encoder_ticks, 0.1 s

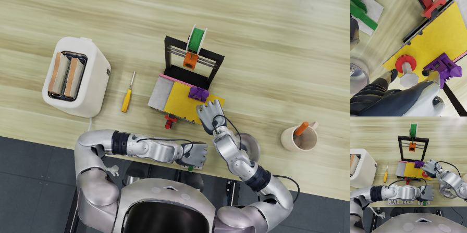R joints -26 -53 44 -36 -62 13 39, 279 -74 122, 20 -1 -98, 75 64 15, 42, tips -2 69 136, 0 125 134, -11 81 86, -26 81 86, -39 85 77. L joints -39 34 -69 -29 58 -13 -33, 146 -58 83, 5 -5 -100, -3 -100 5, 26, tips 3 77 133, 1 117 134, 12 82 88, 27 82 88, 40 86 80. Camera 132 14 819, 17 1 -98, 19 -98 2
1757,1450,2546,1640,1346,2200,2488,42,-2,69,136,0,125,134,-11,81,86,-26,81,86,-39,85,77,1599,2439,1262,1723,2711,1896,1676,26,3,77,133,1,117,134,12,82,88,27,82,88,40,86,80

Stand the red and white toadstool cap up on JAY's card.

1758,1450,2547,1639,1350,2197,2488,0,-5,80,132,-3,111,131,-11,81,86,-26,81,86,-39,85,77,1594,2440,1267,1723,2706,1897,1674,30,3,78,133,1,117,134,12,82,88,27,82,88,40,86,80
